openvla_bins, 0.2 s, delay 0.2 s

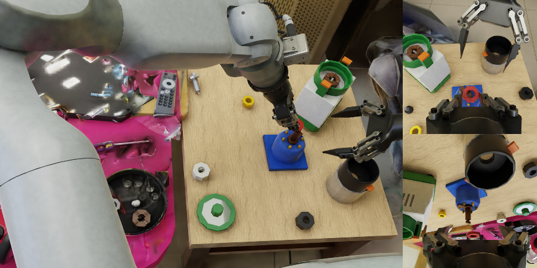R 259 -1 894, -78 9 62, -33 78 -53, 92. L 190 -23 900, 42 44 79, 6 86 -51, 29. Camera 869, 14 -51 -85

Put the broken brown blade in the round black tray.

124 129 132 129 126 128 244 121 126 121 128 128 128 0
